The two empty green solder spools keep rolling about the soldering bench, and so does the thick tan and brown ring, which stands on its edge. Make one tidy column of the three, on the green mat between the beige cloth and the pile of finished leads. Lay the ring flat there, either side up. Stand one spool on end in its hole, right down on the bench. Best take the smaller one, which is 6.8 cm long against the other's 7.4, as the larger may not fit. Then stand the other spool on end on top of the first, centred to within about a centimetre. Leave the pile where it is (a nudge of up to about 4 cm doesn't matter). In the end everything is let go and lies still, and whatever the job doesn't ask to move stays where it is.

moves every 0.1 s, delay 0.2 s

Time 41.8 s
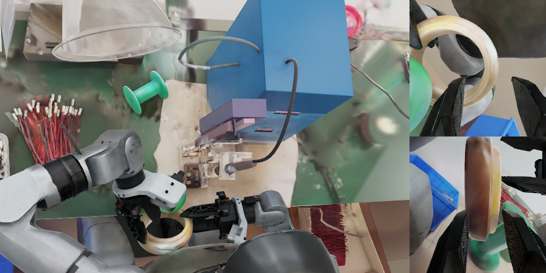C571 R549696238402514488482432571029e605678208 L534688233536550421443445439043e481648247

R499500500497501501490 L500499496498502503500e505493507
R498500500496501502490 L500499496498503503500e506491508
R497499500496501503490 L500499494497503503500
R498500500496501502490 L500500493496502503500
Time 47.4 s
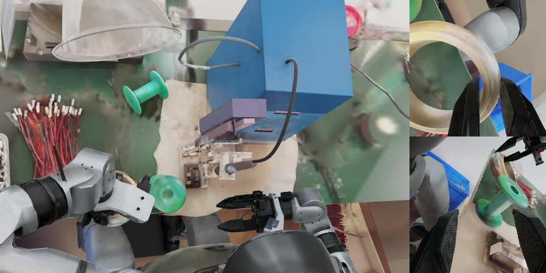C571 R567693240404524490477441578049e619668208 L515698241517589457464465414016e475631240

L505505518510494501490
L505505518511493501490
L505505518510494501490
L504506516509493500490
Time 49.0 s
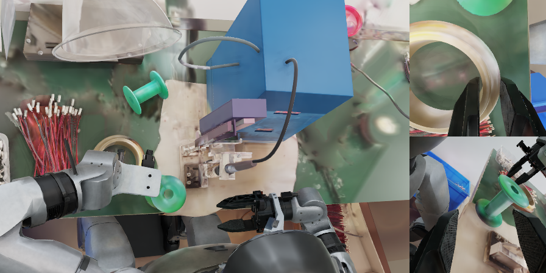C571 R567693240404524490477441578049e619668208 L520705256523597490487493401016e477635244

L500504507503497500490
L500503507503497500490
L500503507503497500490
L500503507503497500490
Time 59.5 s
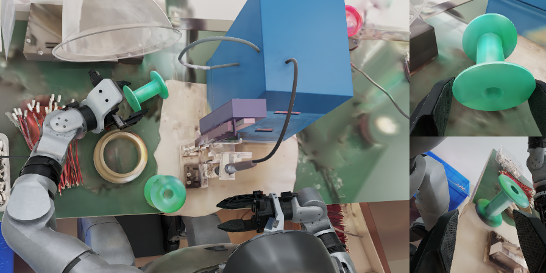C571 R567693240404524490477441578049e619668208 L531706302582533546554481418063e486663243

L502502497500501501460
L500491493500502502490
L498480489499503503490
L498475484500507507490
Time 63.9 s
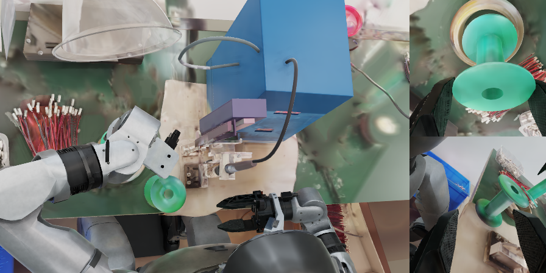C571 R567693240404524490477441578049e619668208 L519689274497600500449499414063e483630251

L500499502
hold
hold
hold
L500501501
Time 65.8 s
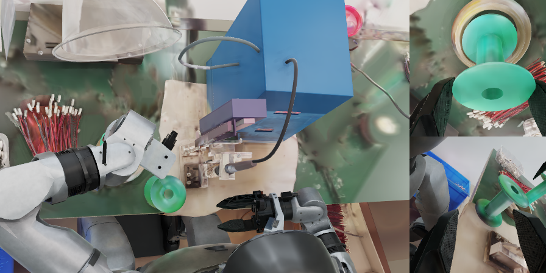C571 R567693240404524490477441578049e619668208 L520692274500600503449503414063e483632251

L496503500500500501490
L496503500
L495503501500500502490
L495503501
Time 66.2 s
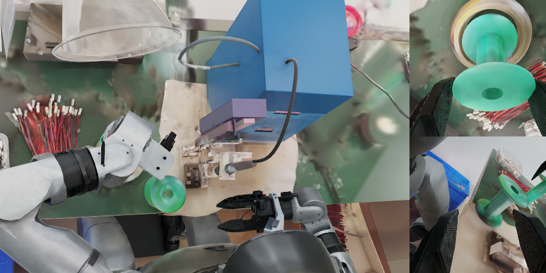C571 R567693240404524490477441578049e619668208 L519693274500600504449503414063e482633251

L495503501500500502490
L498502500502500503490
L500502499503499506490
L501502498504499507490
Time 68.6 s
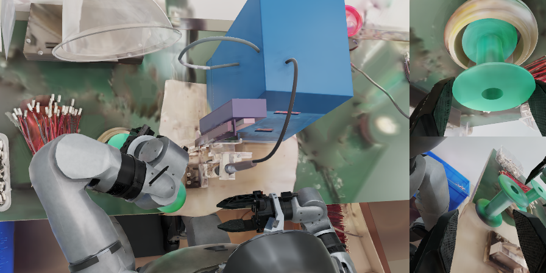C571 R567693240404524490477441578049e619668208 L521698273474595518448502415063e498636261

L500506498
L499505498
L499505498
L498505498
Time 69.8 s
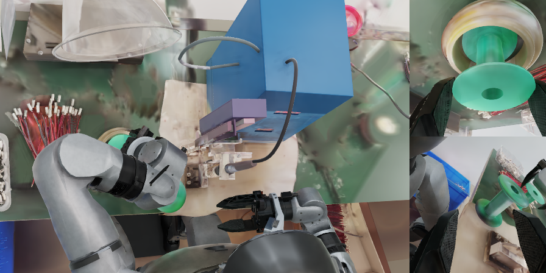C571 R567693240404524490477441578049e619668208 L522701273474595518448502414063e499638262

L500500500
L500500500500500500490
hold
hold
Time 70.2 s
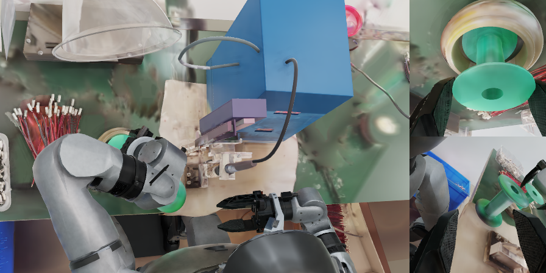C571 R567693240404524490477441578049e619668208 L522701273473595518448502414063e499639262

hold
hold
L499501499500500500521
L499501499500500500521
L499501499500500500518
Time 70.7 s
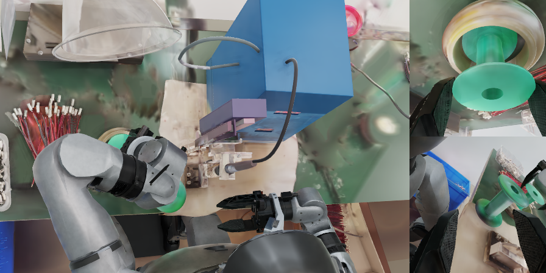C571 R567693240404524490477441578049e619668208 L522701273473595518449502414063e499638262

hold
hold
hold
hold
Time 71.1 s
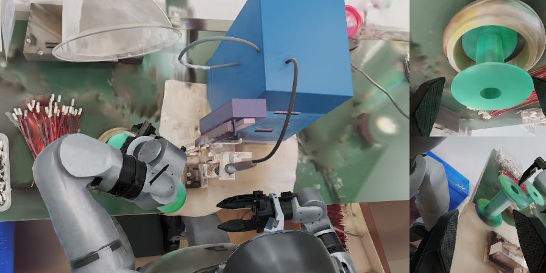C571 R567693240404524490477441578049e619668208 L521701273473595519449503414082e499638262

L504490497499500499500
L507479494499499498500
L509476490496498493500
L509480486494497489500
L510486484492496484500
L512490482490497482500
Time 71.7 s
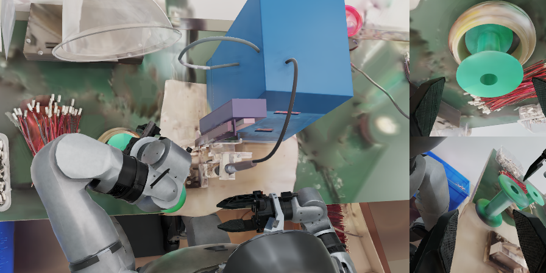C571 R567693240404524490477441578049e619668208 L523695272478596517450504413082e497636261

L512492483490496480500
L513491484491497480500
L511493490494499486500
L512492491495499486500
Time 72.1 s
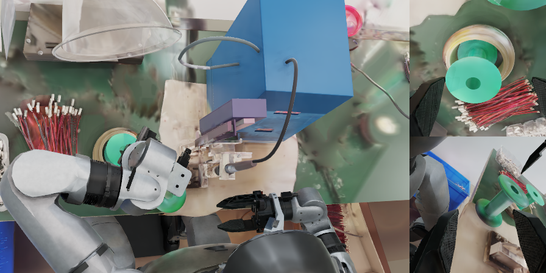C571 R567693240404524490477441578049e619668208 L525693266497600506458504409082e488638256

L512493489494498485500
L509494490494497487500
L511494492495498488500
L512494492495498488500
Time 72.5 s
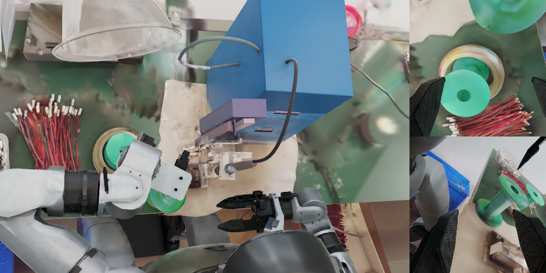C571 R567693240404524490477441578049e619668208 L528692262514599499462505408082e482642250

L511495490494497488500
L509495493496498491500
L509496494496498492500
L508497494496498492500
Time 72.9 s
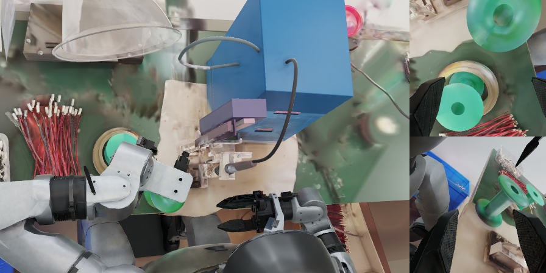C571 R567693240404524490477441578049e619668208 L532691259527596495466504406082e480645247

L508497493496498492500
L507496494496498492500e495500494
L507496494497499493500e496499495
L506497493496499494500
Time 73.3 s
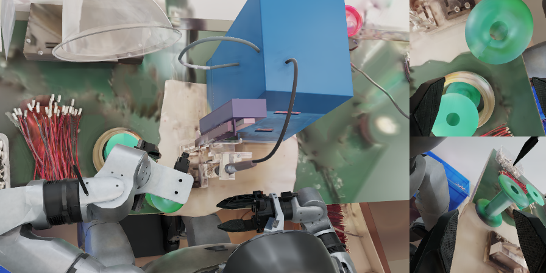C571 R567693240404524490477441578049e619668208 L534690258535593493469504405082e478647244

L507498494496499494500
L506498495496498495500
L505498496497498495500
L504498497497498495500
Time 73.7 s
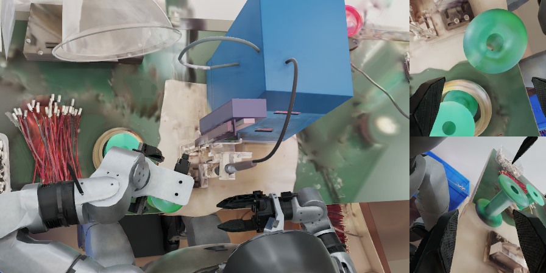C571 R567693240404524490477441578049e619668208 L536690256541591490471503404082e477647243

L504498496497499495500
L504498496497499495500
L505498496497499496500
L504498496497499496500
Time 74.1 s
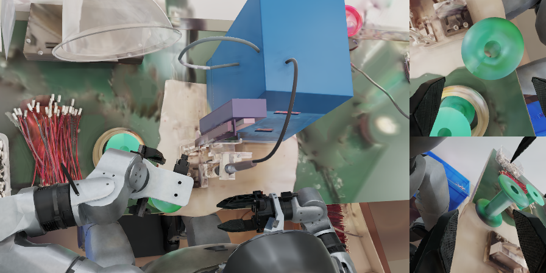C571 R567693240404524490477441578049e619668208 L537689255546588489473502404082e477648241

L504498496497499496500e498496498
L504498496497498496500e497496497
L504498495496499496500
L505499494496499495500
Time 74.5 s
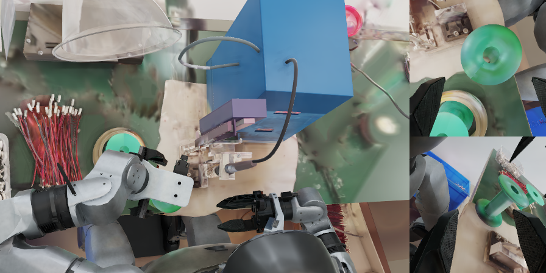C571 R567693240404524490477441578049e619668208 L538689254549586489474502403082e476649240

L504499496497499496500
L503498498498499497500
L502498499
L501499498
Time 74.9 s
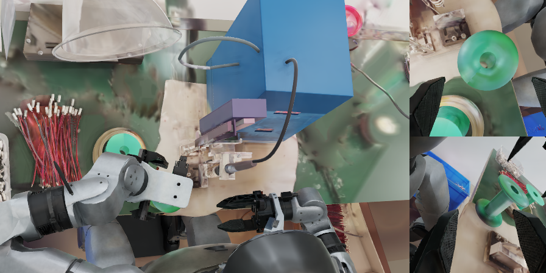C571 R567693240404524490477441578049e619668208 L539689253553584487475501403082e476648239

L501499498
hold
hold
hold
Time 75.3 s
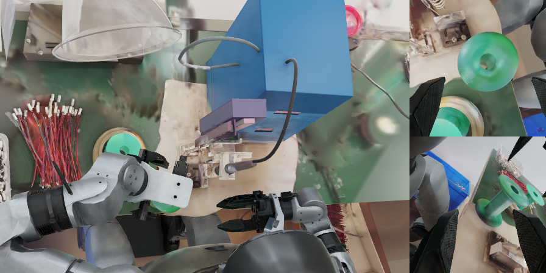C571 R567693240404524490477441578049e619668208 L539689253554583487475501403082e475648239

hold
hold
L504505499
L507509497
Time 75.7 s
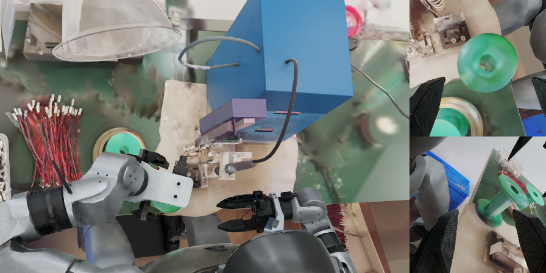C571 R567693240404524490477441578049e619668208 L539689253554583487476500403082e476649239

L509514496
L507515498
L508515498
L507515498
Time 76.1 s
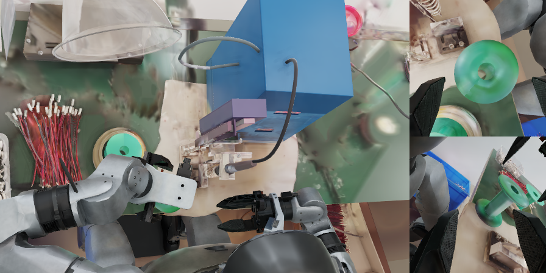C571 R567693240404524490477441578049e619668208 L542691252555582486475499403082e477651241

L507514498
L505513498
L504511499
L502508500501500501460
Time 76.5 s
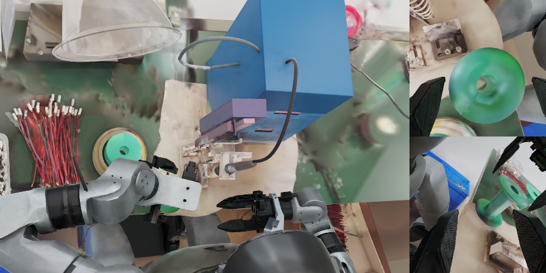C571 R567693240404524490477441578049e619668208 L545696251555582486475499403082e480655242

L501504500501500501460
L499502500501500501460
L499502500501500501460
L499502500501500501460
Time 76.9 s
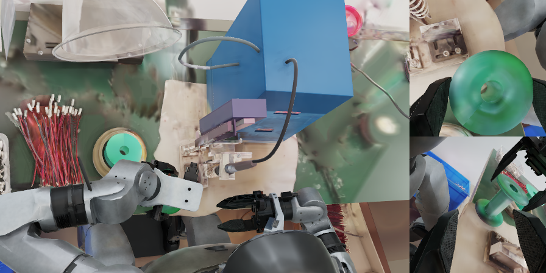C571 R567693240404524490477441578049e619668208 L546698251555583486476499403069e481656243

L499487501
L498473501
L492458505
L486453508498501499490
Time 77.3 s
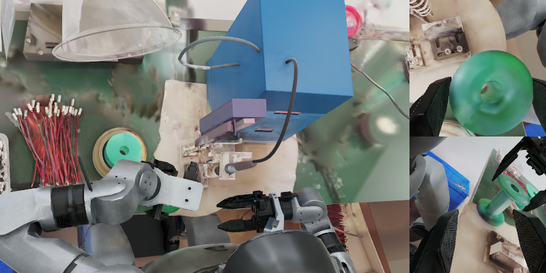C571 R567693240404524490477441578049e619668208 L546696252554583488477501403069e480655243

L474456521
L469460529498501498490e481466483
L474474528
L485486521501502497490
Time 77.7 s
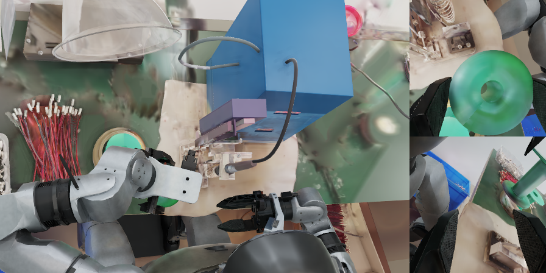C571 R567693240404524490477441578049e619668208 L539682256553583486477498403069e477647243

L491496514
L490498513
L491499512502500501490
L492499511
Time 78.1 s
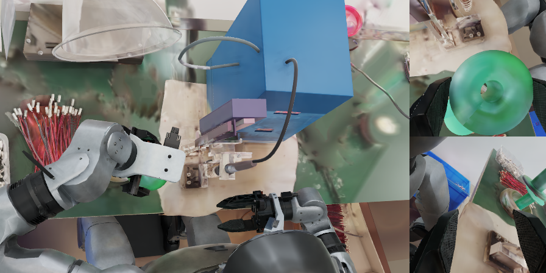C571 R567693240404524490477441578049e619668208 L533677262556582485475499403069e474642239

L492499510
L493498510
L493498509
L494498508
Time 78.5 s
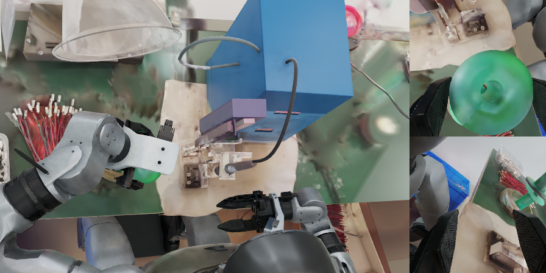C571 R567693240404524490477441578049e619668208 L531677265555582485475499403069e474642239

L494498507
L495499506
L496499506
L496500506e499492499
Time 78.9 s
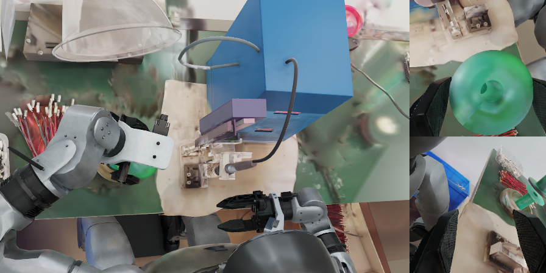C571 R567693240404524490477441578049e619668208 L529677267555582485475499403069e474641239

L496500506e499492500
L497499504
L498499503
L498498504
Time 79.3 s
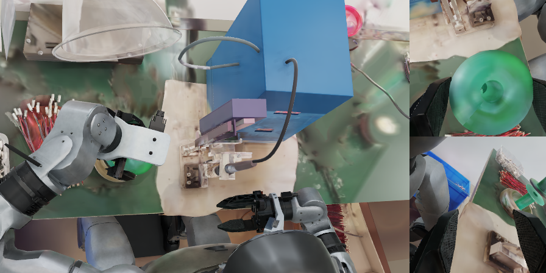C571 R567693240404524490477441578049e619668208 L528677268554583486475500403069e474640239

L497498505
L497499505
L497499505
L497499505
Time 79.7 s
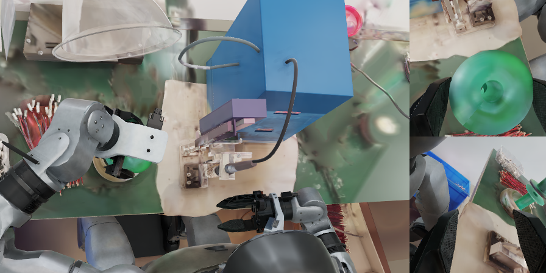C571 R567693240404524490477441578049e619668208 L527678269555582486476499403069e474640239

L497499505
L497499505e500493501
L498499503e500493500
L499499501
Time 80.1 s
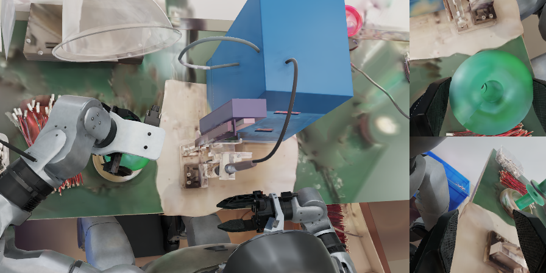C571 R567693240404524490477441578049e619668208 L526678270555583485475499403069e474640239

hold
L501497501
L500497501
L500497502
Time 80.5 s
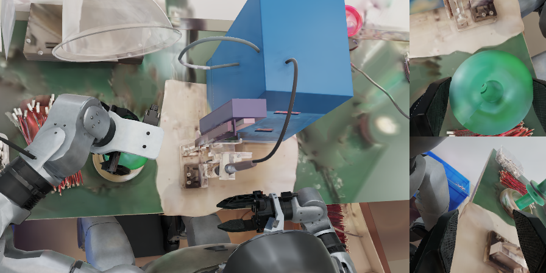C571 R567693240404524490477441578049e619668208 L526678270554583485475499403069e474639239

L500498502
L501498501
hold
hold
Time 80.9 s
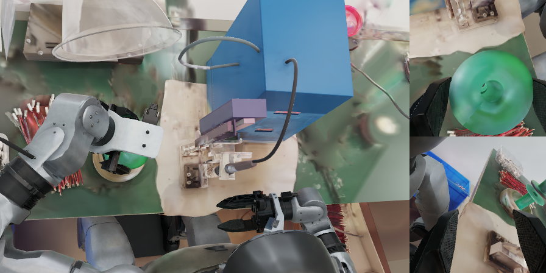C571 R567693240404524490477441578049e619668208 L526678271554583486476499403069e474638239

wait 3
L500502500
L500503500
L500504500
L500506500
L499506499
L499507499
L498507500
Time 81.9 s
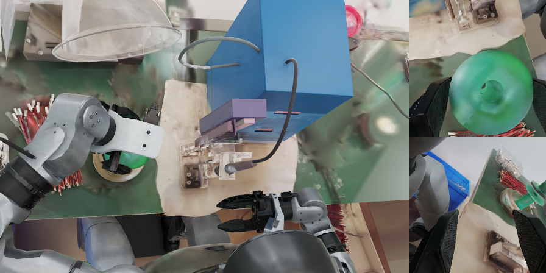C571 R567693240404524490477441578049e619668208 L526678271555582486475500403069e474639239

L498507500
L498507500
L499508500
L499508500
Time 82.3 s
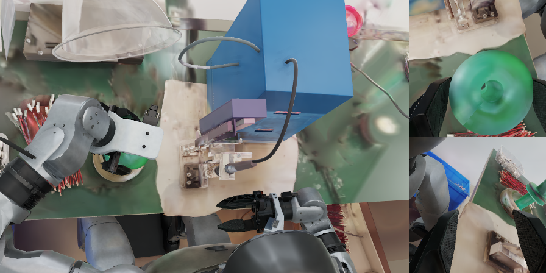C571 R567693240404524490477441578049e619668208 L526679270555582486475500403069e474639239

L499508500
L498506500
L498506500e500496500
L498507500e500497500
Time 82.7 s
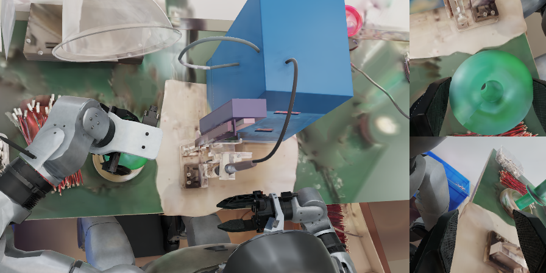C571 R567693240404524490477441578049e619668208 L526681270555582486475500403069e474640239

L500500500500500500490
L500500500
hold
hold
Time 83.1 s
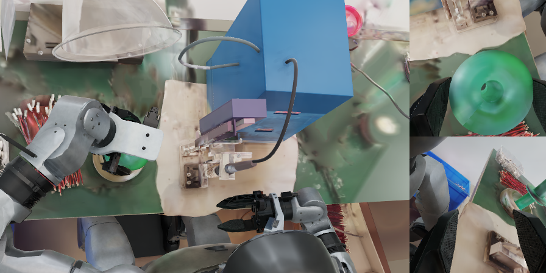C571 R567693240404524490477441578049e619668208 L526681270555582485474501404069e474639239

hold
L499501499500500500514
L499501499500500500514
L500501499500501500512
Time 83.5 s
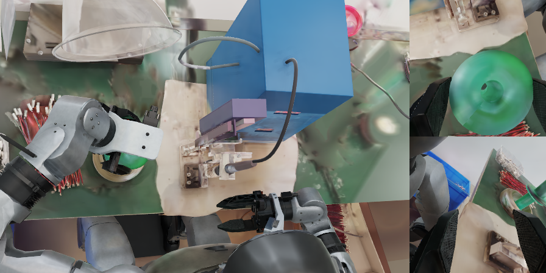C571 R567693240404524490477441578049e619668208 L526681271555582486475501403069e474639239

hold
hold
hold
hold
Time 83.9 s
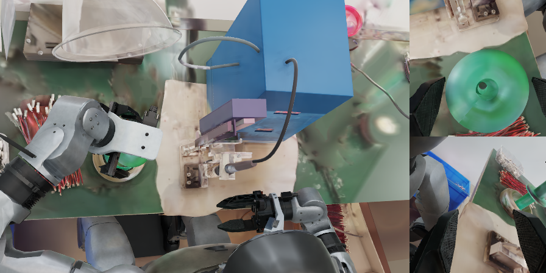C571 R567693240404524490477441578049e619668208 L526681271555582486474501403081e474638239

L494487502
L487474504
L486461506
L488457505
L493464503
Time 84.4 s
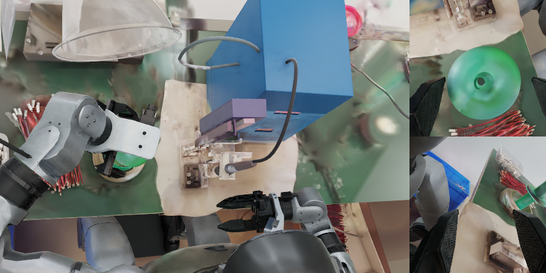C571 R567693240404524490477441578049e619668208 L524676271554583485473501404081e474636238

L495472502
L498485501
L499492502
L500496501
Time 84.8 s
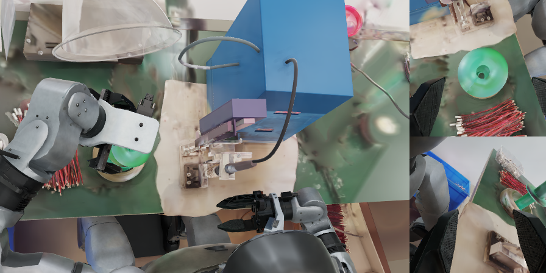C571 R567693240404524490477441578049e619668208 L521665272555583485472501404081e474633238

L500497502
L500497501
L500497501
L500497501
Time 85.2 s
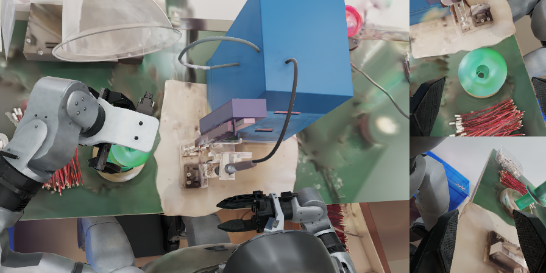C571 R567693240404524490477441578049e619668208 L521664272555582485473500404081e474632238

L500498501
hold
hold
hold
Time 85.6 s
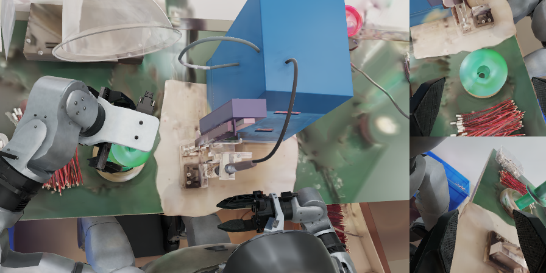C571 R567693240404524490477441578049e619668208 L521664272555582486473501404081e474632238

hold
hold
hold
hold
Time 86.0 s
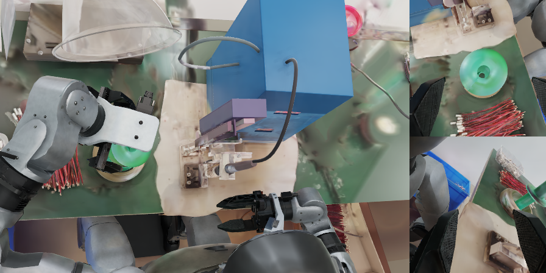C571 R567693240404524490477441578049e619668208 L521664272555582486474501404081e474632238

hold
hold
hold
hold
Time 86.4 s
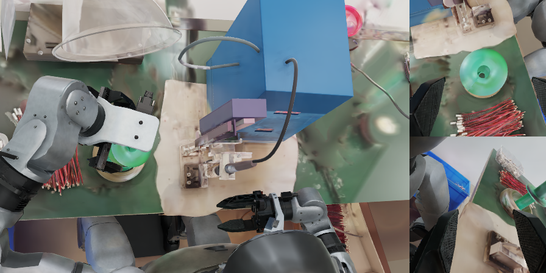C571 R567693240404524490477441578049e619668208 L521664272555582486474501404081e474632238

hold
hold
hold
hold
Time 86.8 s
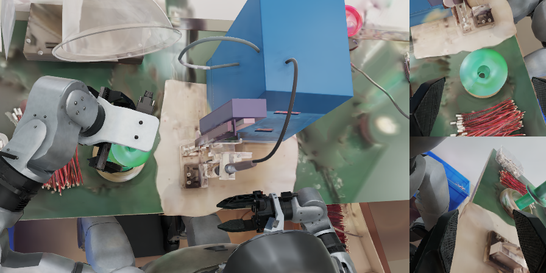C571 R567693240404524490477441578049e619668208 L521663272555582486474501404081e474632238

done
